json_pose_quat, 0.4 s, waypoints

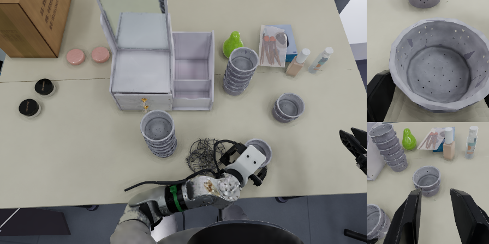R 267 -295 172, 87 32 -38, 27 -95 -19, 29. L 240 -117 28, 63 -57 -52, -68 -74 -1, 79. Camera 70 62 694, 37 2 -93, 5 -100 0
{"right": {"position": [0.267, -0.295, 0.172], "rotation": [0.154, -0.827, -0.062, -0.537], "gripper": 0.029}, "left": {"position": [0.240, -0.117, 0.028], "rotation": [0.175, 0.811, -0.317, 0.459], "gripper": 0.079}}

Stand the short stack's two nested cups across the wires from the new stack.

{"right": {"position": [0.267, -0.295, 0.171], "rotation": [0.151, -0.826, -0.063, -0.539], "gripper": 0.030}, "left": {"position": [0.210, -0.093, 0.039], "rotation": [0.175, 0.809, -0.317, 0.463], "gripper": 0.080}}
